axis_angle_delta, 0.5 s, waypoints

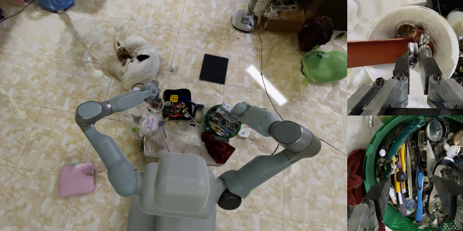R 421 -257 122, 9 15 -99, 86 -52 0, 54. L 537 189 71, 17 -4 -98, -21 -98 1, 12. Camera 35 29 1311, 32 2 -95, 9 -100 1

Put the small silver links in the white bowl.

right position: 0.1 0.0 0.0; rotation: 0.90 -0.43 0.03 0.5; gripper: 5.5
left position: -0.2 0.1 -2.6; rotation: 0.39 0.83 0.39 0.5; gripper: 2.7
